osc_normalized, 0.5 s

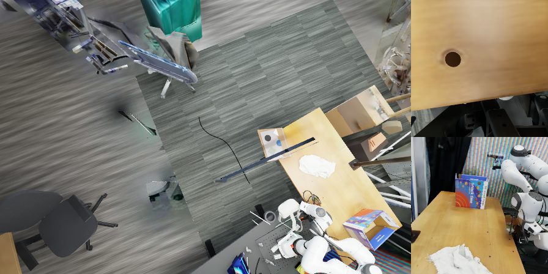R 188 215 -71, -2 0 -100, -8 -100 0, 30. Camera -487 756 2015, 8 18 -98, 91 -41 0

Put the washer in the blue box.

[0.006, -0.002, 0.004, 0.005, -0.002, 0.001, 0.99]
